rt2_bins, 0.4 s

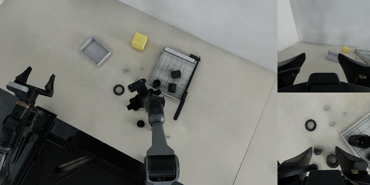R 289 -86 74, 10 30 -95, 80 -59 -10, 68. L 183 320 206, 98 12 -15, 13 -99 2, 99. Camera 130 -156 1101, 17 8 -98, 43 -90 0

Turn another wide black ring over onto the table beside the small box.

0 117 95 127 132 114 118 77 128 128 128 128 128 128 0
